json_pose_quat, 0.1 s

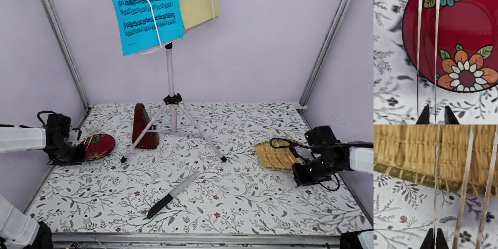R 254 -357 50, 35 7 -93, 16 -99 -1, 1. L 335 434 48, 43 6 -90, 14 -99 0, 17. Camera -177 8 663, 76 2 -65, 2 -100 -2
{"right": {"position": [0.254, -0.357, 0.050], "rotation": [0.019, -0.980, -0.078, -0.181], "gripper": 0.001}, "left": {"position": [0.335, 0.434, 0.048], "rotation": [0.015, -0.973, -0.068, -0.220], "gripper": 0.017}}

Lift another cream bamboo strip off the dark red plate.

{"right": {"position": [0.261, -0.357, 0.041], "rotation": [0.011, -0.979, -0.080, -0.185], "gripper": 0.000}, "left": {"position": [0.335, 0.435, 0.035], "rotation": [0.016, -0.973, -0.071, -0.217], "gripper": 0.016}}
